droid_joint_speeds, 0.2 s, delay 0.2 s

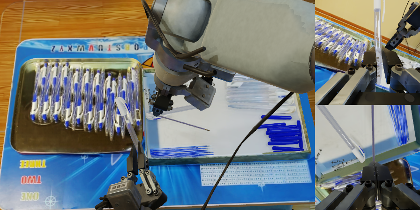R joints 44 81 -108 67 -94 37 35, 582 -21 61, 5 18 -98, -96 29 1, 2. L joints 53 -69 34 -104 -29 -21 -66, 492 14 97, 100 5 -7, 7 -91 40, 9. Camera 88 -18 916, 51 0 -86, -1 -100 0

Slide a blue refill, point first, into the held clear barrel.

[0.03, -0.30, 0.29, 0.17, 0.43, -0.07, -0.37, 1.00, 0.00, 0.00, 0.00, 0.00, 0.00, 0.00, 0.00, 1.00]
